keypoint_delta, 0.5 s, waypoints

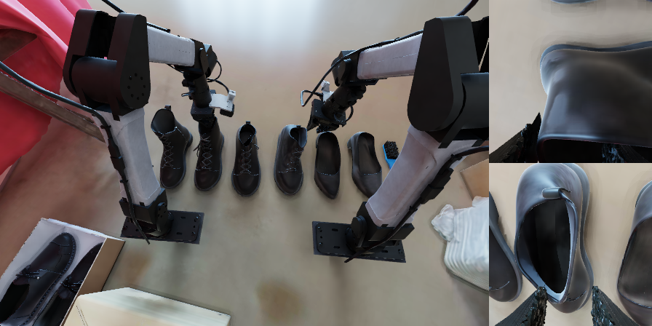R 202 555 401, -28 96 4, 95 28 -14, 33. L -148 565 455, 2 100 -2, -7 -2 -100, 45. Camera 719, -4 89 45, 100 4 0

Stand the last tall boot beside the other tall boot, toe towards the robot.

R499499500497500501506501500 L498394502506504510507495519
